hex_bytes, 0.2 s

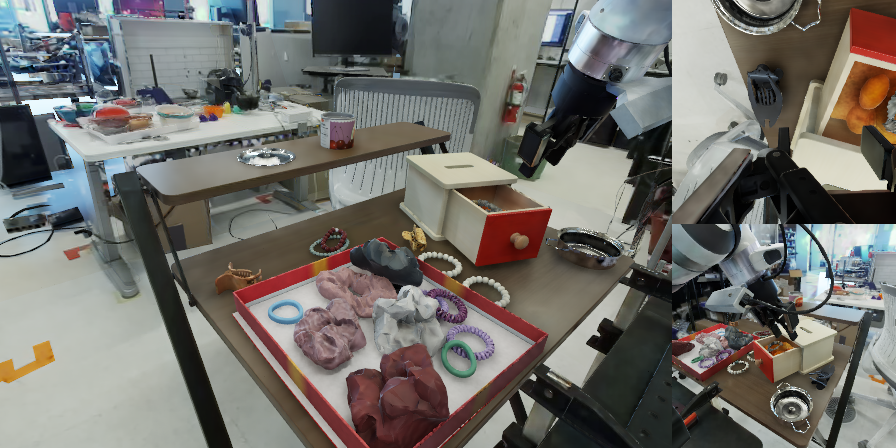R 328 184 584, 0 90 43, -86 22 -45, 56. Camera 336, 2 46 89, 100 -4 0

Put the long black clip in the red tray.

82D6AE8657997DB8615D8
